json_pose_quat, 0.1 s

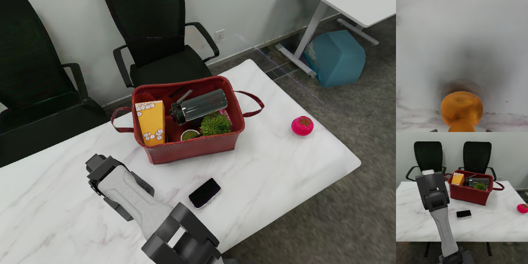R 378 10 58, 0 0 -100, 7 -100 0, 63. Camera 158 5 775, 33 -39 -86, -76 -65 0
{"arm": {"position": [0.378, 0.010, 0.058], "rotation": [0.002, 0.999, 0.034, -0.001], "gripper": 0.063}}

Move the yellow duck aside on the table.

{"arm": {"position": [0.375, 0.010, 0.055], "rotation": [0.001, 0.999, 0.032, -0.008], "gripper": 0.065}}
